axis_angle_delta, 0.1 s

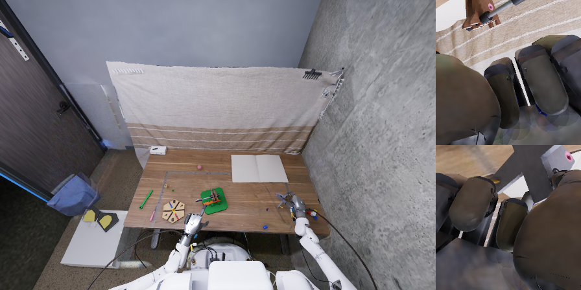R 529 -443 115, 64 46 -62, -62 78 -6, 27, tips -13 -150 234, -11 -183 235, 4 -138 136, 28 -137 128, 36 -151 114. L 384 133 179, 63 -36 -69, 76 12 63, 92, tips -67 119 222, -69 224 220, -24 140 124, -1 144 121, 16 150 113. Camera -42 73 1317, 67 -2 -74, -2 -100 1

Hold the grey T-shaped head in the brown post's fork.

right position: 0.0 3.1 1.1; rotation: -0.59 -0.30 0.75 9.4; gripper: 0.0; middle: 0.0 0.0 0.0; ring: 0.0 0.0 0.0
left position: 0.0 0.0 0.0; gripper: 9.4; thumb: 0.0 0.1 0.0; index: 0.0 -0.1 0.0
